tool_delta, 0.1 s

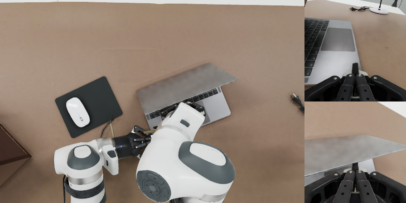R 115 699 71, 31 80 52, 90 -42 10, 0. L 32 855 -45, 92 35 19, 24 -13 -96, 0. Camera 879, 1 99 11, 100 -1 0

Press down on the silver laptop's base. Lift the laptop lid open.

R512494496501498495500 L483500503500496511499
